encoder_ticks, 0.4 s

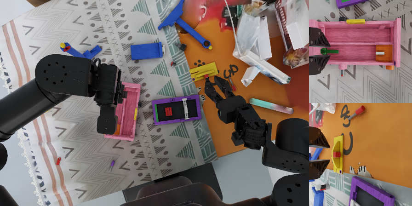R joints -44 -104 106 -153 103 8 55, 274 -286 69, 69 -1 -72, 0 100 -1, 25. L joints -82 31 -92 -102 -16 -41 -87, 336 55 87, 2 1 -100, 42 91 1, 16. Camera 271 -55 808, -1 -1 -100, -31 -95 1
1543,869,3249,303,3224,2143,2671,25,1120,2396,1005,888,1865,1580,1061,16

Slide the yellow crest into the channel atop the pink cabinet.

1666,943,3332,380,3465,2329,2739,26,1120,2396,1005,888,1865,1580,1061,17
